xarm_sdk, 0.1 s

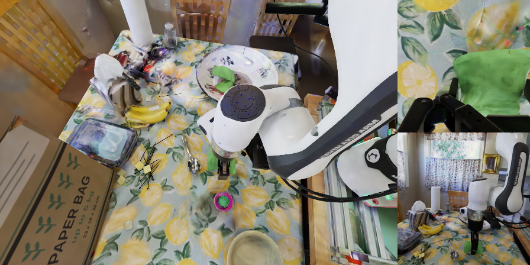R 405 26 56, 0 -5 -100, -11 99 -5, 81. Camera 441 230 638, 9 -44 -89, -98 -20 1
arm.set_servo_cartesian([404.8, 26.2, 55.7, -177.4, -0.5, -173.7])
arm.set_gripper_position(774)

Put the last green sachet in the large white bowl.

arm.set_servo_cartesian([405.9, 23.7, 57.0, -177.4, -0.3, -173.6])
arm.set_gripper_position(395)
